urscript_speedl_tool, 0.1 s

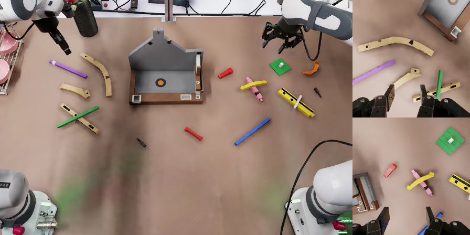R 377 863 735, -18 98 0, 96 17 -24, 61. L -422 889 745, 19 98 -7, 60 -17 -78, 44. Camera 1147, 1 89 45, 100 -1 0

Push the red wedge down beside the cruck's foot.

speedl(in_tool([-0.012, 0.058, 0.092, 0.06, 0.00, -0.62]), a=5) # right
rq_move(79) # right
speedl(in_tool([0.083, -0.054, 0.097, 0.06, -0.07, 0.70]), a=5) # left
rq_move(126) # left
